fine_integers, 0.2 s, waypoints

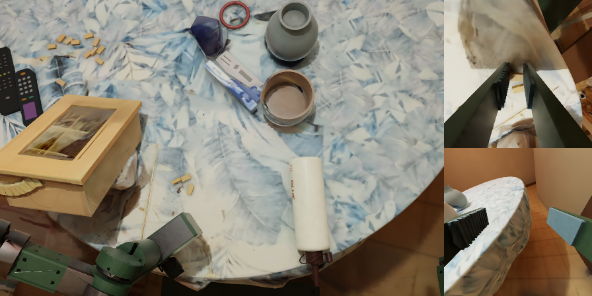R 388 -411 68, 93 -3 -37, -14 -95 -29, 86. L 301 124 14, -1 1 -100, -65 76 1, 18. Camera 370 -39 731, 18 11 -98, 9 -99 -9
38835,-41092,6777,-24331,4315,-16634,8581,30109,12425,1408,10929,-29414,-179,1836

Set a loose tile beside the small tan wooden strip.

38758,-41138,6578,-24342,4319,-16632,8581,30036,12162,1447,10984,-29389,-133,0
